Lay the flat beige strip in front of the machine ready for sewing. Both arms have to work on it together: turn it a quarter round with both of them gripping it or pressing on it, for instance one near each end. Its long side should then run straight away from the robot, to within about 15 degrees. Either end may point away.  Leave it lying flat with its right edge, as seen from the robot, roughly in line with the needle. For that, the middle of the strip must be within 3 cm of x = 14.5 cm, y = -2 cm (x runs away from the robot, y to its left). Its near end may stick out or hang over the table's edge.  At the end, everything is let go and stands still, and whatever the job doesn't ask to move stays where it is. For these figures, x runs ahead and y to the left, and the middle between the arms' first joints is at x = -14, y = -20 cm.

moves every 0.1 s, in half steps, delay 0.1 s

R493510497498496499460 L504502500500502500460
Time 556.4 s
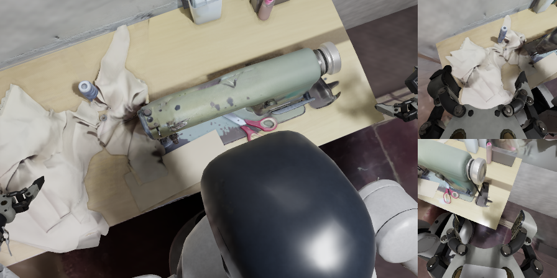C580 R606735324445560559574501567122e631735219 L389730272503559581600500496121e429736171

R485518494498492499460 L507506498500504500460
R482524491496492499460e513470477 L510508497500506500460e498474467
R484526492496492500460e519460473 L510510497500506500460e494466459
R484530487494490498460 L507514494497506501460
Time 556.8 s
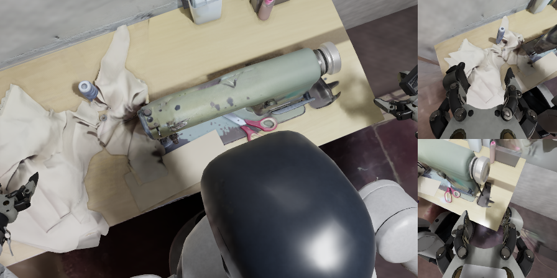C580 R603738323442560555570502571065e632733217 L390731272506559581600501493065e429733168

R487524490496492499460 L506510496498504499460
R484520492497492501460e511478489 L507506498501504498460e497474475
R479522492497492501465e513474490 L508508497500504500465e497470469
R481526488494490498480 L507514492497504501480
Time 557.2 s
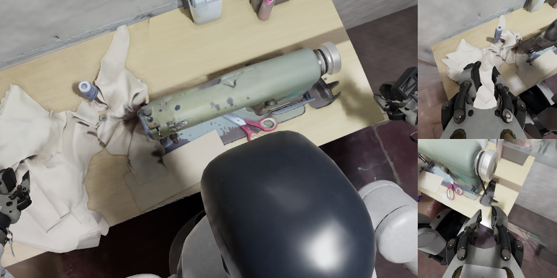C580 R600743321440561551566503575004e634729215 L392732271508558581599500490004e428730164

R478522489496490499500 L508510495500506500500
R478522491496490499500 L510508497
R476520491498490499500 L510510497500504500500e501486486
R478520491498490499500 L510510497500506500500e499484485
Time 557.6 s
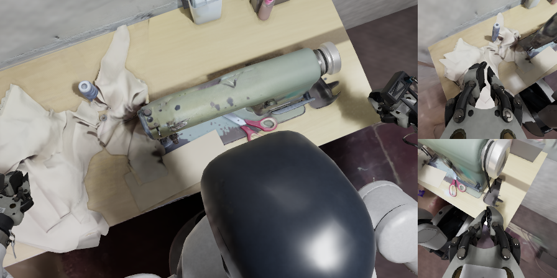C580 R596747319437563545561504579000e635727214 L394734271511558581599500486000e429728161

R478520491497490501500e508488501 L510510495500506500500
R476518491497490501500e510486502 L508510497500506500500
R476520489496490499500 L510510497
R476518489498490499500 L510510497500504500500
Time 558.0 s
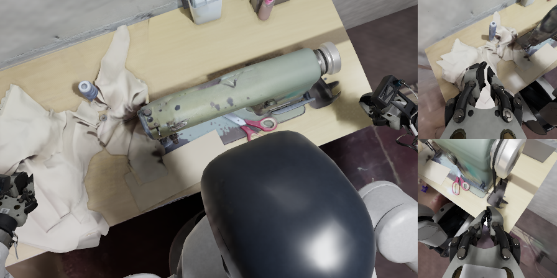C580 R592751317434564540556506583000e636726215 L396736270514558580598500482000e429727160

R474516490498490499500 L512510496500506500500
R474516490498492499500 L512510496501506498500
R474516490498490499500 L510510497501506498500
R474516490498490499500 L510512497
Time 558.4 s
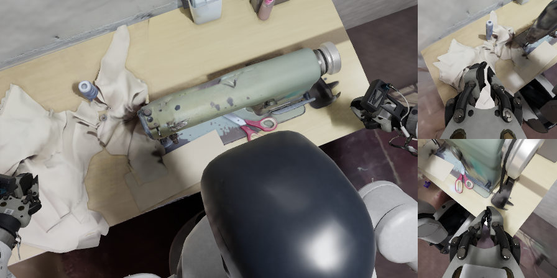C580 R587754315432565535551507586000e636727216 L398737270518558580598500478000e430727159

R475516492498490499500 L510510497500504500500
R473514492500490500500e510492508 L512510496500506500500e502490488
R474512490500490500500e510490506 L512510496500506500500e502488488
R473514485496490499500 L511514494500506500500
